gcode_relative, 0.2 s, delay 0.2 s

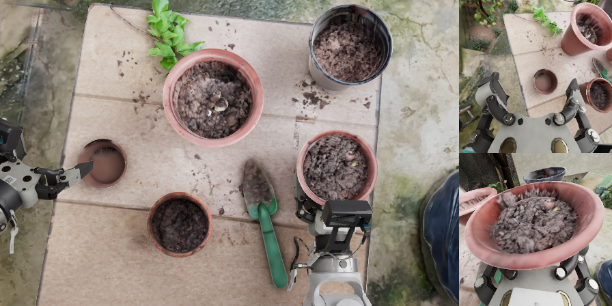R 404 -129 66, 98 14 -13, 12 -98 -14, 109. L 372 321 118, 74 -33 -59, -25 -94 21, 120. Camera 294 41 891, 14 0 -99, 14 -99 1

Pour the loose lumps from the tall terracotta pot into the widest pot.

T1 G91 G1 X0.3 Y-0.1 Z0.1 A0.0 B0.0 C0.0 S68.5
